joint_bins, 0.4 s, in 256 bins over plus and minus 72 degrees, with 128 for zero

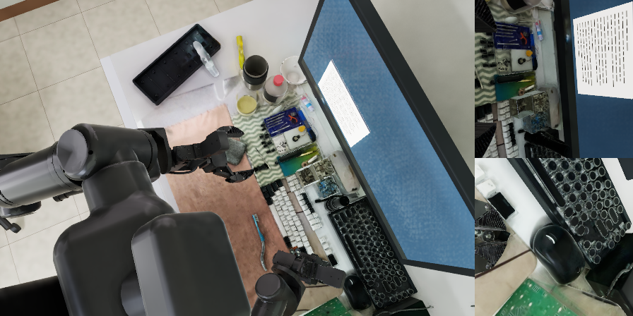R joints 2 -17 39 -87 -59 -3 -68, 361 -203 17, 47 -39 -79, -64 -77 0, 14. L joints 57 11 4 -144 8 27 -2, 270 222 211, 80 -13 -58, -15 -99 2, 105. Camera 144 23 1199, 8 20 -98, 92 -40 0

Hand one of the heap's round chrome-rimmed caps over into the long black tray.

128 127 128 125 127 129 126 0 129 127 131 125 133 131 126 158
